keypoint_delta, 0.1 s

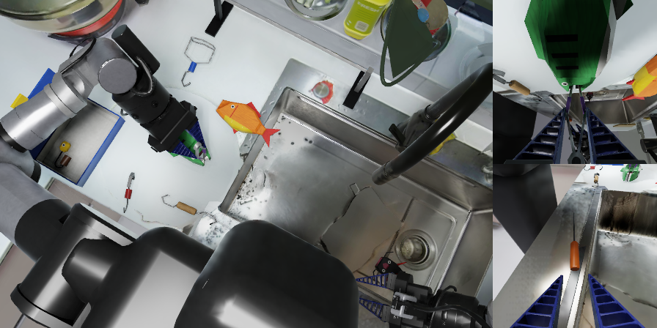R 244 977 -89, -85 49 19, 22 0 97, 36. L -110 938 216, 46 81 -36, 61 0 79, 30. Camera 1203, 0 98 19, 100 0 0

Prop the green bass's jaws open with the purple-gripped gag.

R500500500499500495501500504 L500501501498501495502501502
